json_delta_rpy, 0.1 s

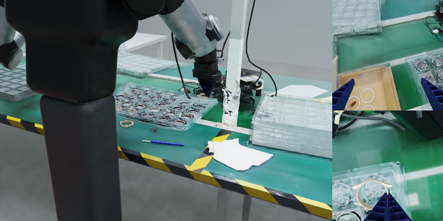R 503 -189 55, 24 -6 -97, -18 -98 1, 3. L 441 325 226, 78 -20 -60, -25 -97 0, 103. Camera -707 -632 524, 82 43 -39, 47 -88 0

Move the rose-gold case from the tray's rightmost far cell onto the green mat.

{"right": {"position": {"x": -9.0, "y": 3.8, "z": 5.0}, "grip": 0.00}}
